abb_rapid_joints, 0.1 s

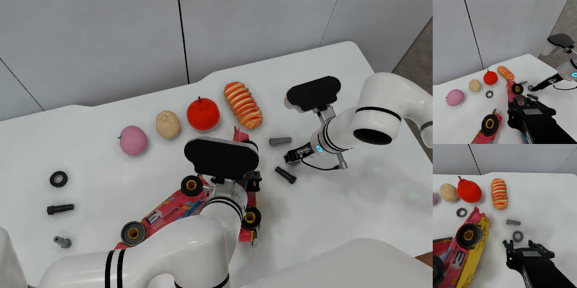R joints 40 84 -134 -89 48 70 51, 376 -225 53, 26 0 -97, 1 -100 0, 51. L joints -56 -111 148 104 -11 -73 -78, 350 -65 141, 57 -36 -74, -49 -87 5, 37. Camera 122 48 748, 43 -12 -89, -28 -96 0
T_ROB_R: MoveAbsJ [40.0,84.1,-133.7,-89.3,48.1,70.1,50.6], vmax, fine, tool0;
T_ROB_R: g_MoveTo 50.8;
T_ROB_L: MoveAbsJ [-55.5,-111.2,148.0,103.6,-10.7,-73.4,-78.1], vmax, fine, tool0;
T_ROB_L: g_MoveTo 37.0;

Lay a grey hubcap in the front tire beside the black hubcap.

T_ROB_R: MoveAbsJ [39.9,84.5,-133.8,-88.6,47.9,69.6,50.3], vmax, fine, tool0;
T_ROB_R: g_MoveTo 50.3;
T_ROB_L: MoveAbsJ [-56.0,-111.3,147.7,102.7,-10.9,-73.0,-77.9], vmax, fine, tool0;
T_ROB_L: g_MoveTo 0.0;
